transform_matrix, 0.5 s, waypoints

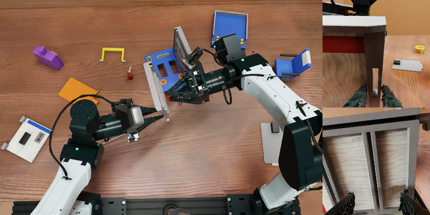R 287 5 219, -22 95 -20, 6 -19 -98, 41. L 230 47 237, 25 -96 -8, -96 -24 -11, 12. Camera 18 46 899, 33 -1 -95, -3 -100 0
right matrix: 0.973 0.060 -0.222 0.287 0.229 -0.193 0.954 0.005 0.015 -0.979 -0.202 0.219; gripper: 0.041
left matrix: -0.088 -0.964 0.252 0.230 -0.108 -0.242 -0.964 0.047 0.990 -0.112 -0.082 0.237; gripper: 0.012

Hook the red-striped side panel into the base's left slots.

right matrix: 0.964 0.155 -0.217 0.304 0.240 -0.149 0.959 -0.013 0.117 -0.976 -0.181 0.225
left gripper: 0.000
